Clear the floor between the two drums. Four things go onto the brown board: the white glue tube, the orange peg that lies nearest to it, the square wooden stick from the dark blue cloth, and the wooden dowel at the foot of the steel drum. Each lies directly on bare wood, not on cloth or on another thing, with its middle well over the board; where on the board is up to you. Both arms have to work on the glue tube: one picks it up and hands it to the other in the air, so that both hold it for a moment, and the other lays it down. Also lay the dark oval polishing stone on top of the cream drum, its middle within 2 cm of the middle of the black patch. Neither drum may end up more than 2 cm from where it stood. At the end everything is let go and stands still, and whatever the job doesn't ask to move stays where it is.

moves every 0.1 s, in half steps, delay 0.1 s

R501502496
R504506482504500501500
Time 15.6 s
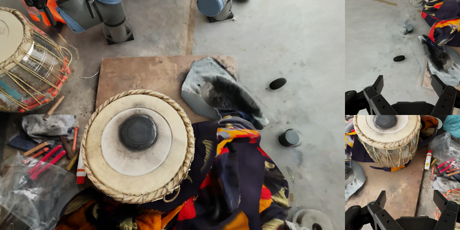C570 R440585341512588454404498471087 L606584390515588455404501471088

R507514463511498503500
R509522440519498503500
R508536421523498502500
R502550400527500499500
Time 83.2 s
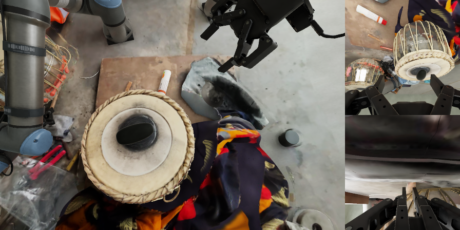C570 R366684324502559581400500502014 L519579314440577478535500406084

R521492486
R521492486
R512496491
R511494489
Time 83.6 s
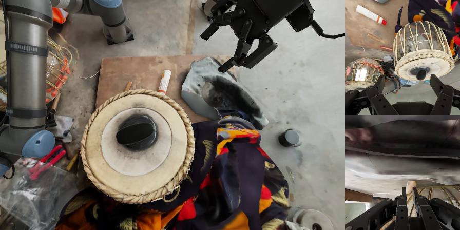C570 R370682322502559581400500502014 L519579314440577478535500406084

R510492485
R515488479
R515488479
R515488479
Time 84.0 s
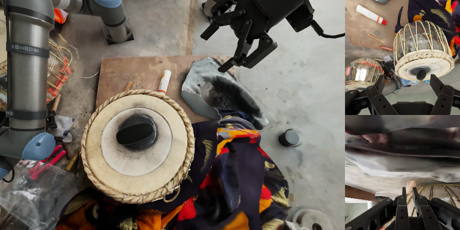C570 R372680319502559581400500502014 L519579314440577478535500406084

R513488480
R513488480
R513488480
R511494487
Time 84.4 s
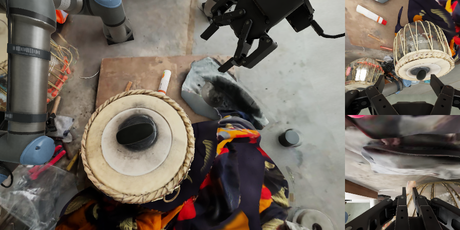C570 R374677315502559581400500502014 L519579314440577478535500406084

R505500495
hold
hold
hold
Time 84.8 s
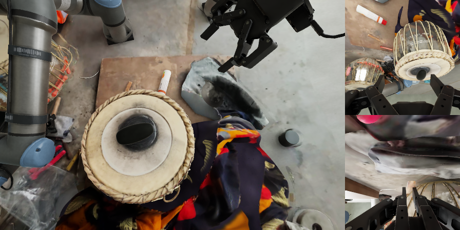C570 R375676314502559581400500502014 L519579314440577478535500406084

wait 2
R518498506498504501490
R566492522494516502490
R625482543492532500490
R667470559489542499490
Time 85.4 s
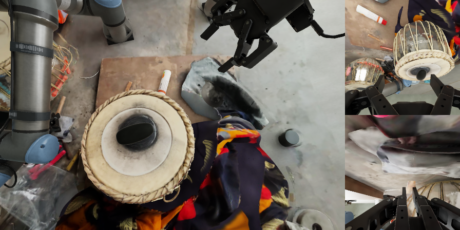C570 R382676317507560580400500508014 L519579314440577478535500406084

R675468567491544496490
R652470565493538496490
R602478547497526495490
R545488523497512497490
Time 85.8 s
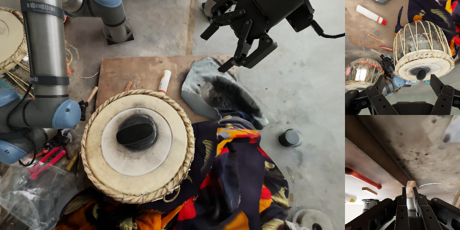C570 R412671328528563572406503534014 L519579314440577478535500406084

R510496506
hold
hold
hold
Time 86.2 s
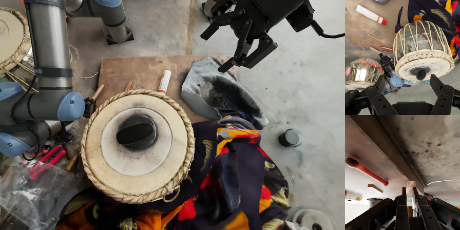C570 R415671330531564571407504537014 L519579314440577478535500406084

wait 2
R518498528504502501490
R556496595513508501490
R587494655519512501490
R577494647516510500490
R539496577508506500490
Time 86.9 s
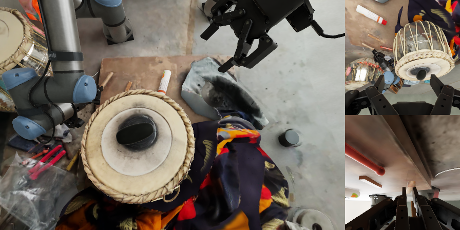C570 R425670348534558574409501541014 L519579314440577478535500406084

R511498520
hold
hold
hold
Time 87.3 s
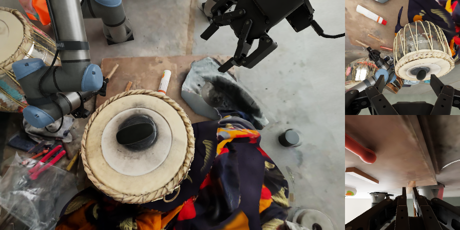C570 R428670354535556575410500543014 L519579314440577478535500406084

hold
R500510500
R500518500
R500524500
R500524500
R500518500
